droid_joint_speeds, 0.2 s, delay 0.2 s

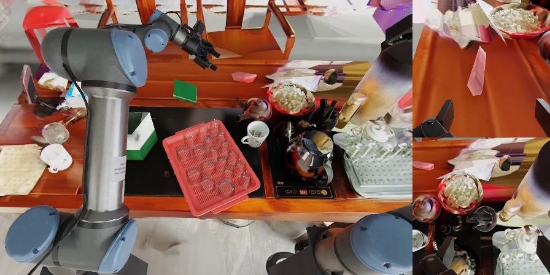R joints -73 -55 -111 -76 82 15, 380 -444 422, 48 1 -88, -1 -100 -1, 87. L joints -94 -142 -63 -72 34 96, 740 -27 98, -14 -82 -55, -99 14 3, 87. Camera -113 -4 753, 57 2 -82, 3 -100 -1

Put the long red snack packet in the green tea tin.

[0.00, 0.00, 0.00, 0.00, 0.00, 0.00, 0.01, -0.03, -0.17, 0.26, -0.17, -0.06, 0.12, 0.00]
